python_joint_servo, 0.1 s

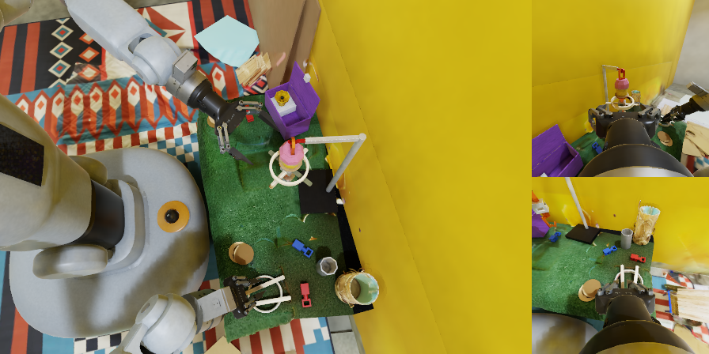R joints -42 19 -36 120 85 -19 42, 410 -242 28, 57 11 -81, 19 -98 0, 24. L joints 40 -26 21 -124 -59 12 -6, 480 39 243, 66 -69 -31, -72 -69 -1, 99. Camera 422 -247 848, 7 34 -94, 98 -19 0
right.servo_j([-0.736, 0.339, -0.632, 2.103, 1.485, -0.333, 0.727])
right.gripper.move(0.024)
left.servo_j([0.695, -0.459, 0.371, -2.158, -1.022, 0.215, -0.099])
left.gripper.move(0.099)

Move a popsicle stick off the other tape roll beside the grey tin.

right.servo_j([-0.741, 0.350, -0.638, 2.086, 1.473, -0.326, 0.718])
left.gripper.move(0.102)
